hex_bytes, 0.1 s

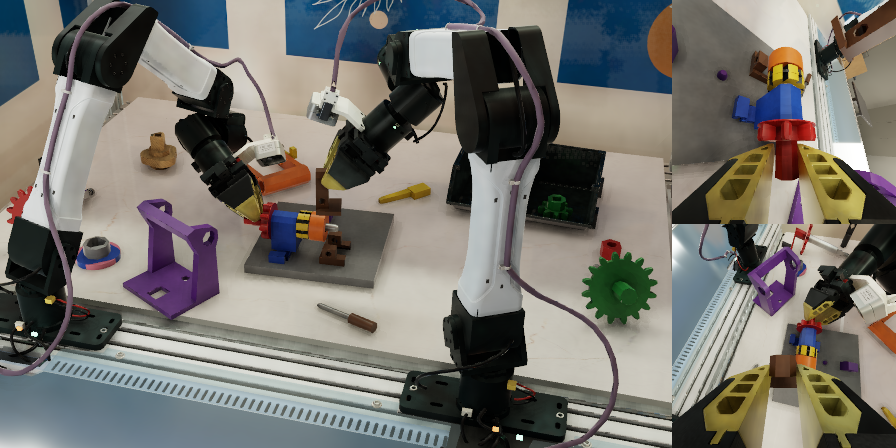R -9 582 1083, -70 71 1, 2 1 100, 24. L -123 687 1148, 58 52 -63, -15 -69 -71, 20. Camera 756, 0 52 85, 100 0 0

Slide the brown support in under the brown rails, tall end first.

76183F8017C0808848FFF800800800800800800FFF
